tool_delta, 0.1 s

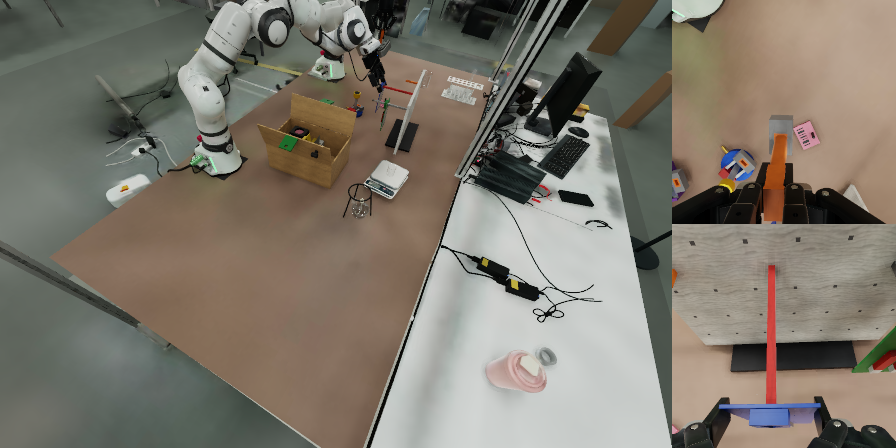R 278 662 1342, 54 81 -24, -38 -2 -92, 75. L 276 532 1635, 2 100 -9, 99 -1 12, 15. Camera 868, 5 81 59, 100 -7 0

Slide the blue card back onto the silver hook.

R466521475503498499460 L500500500500500500485
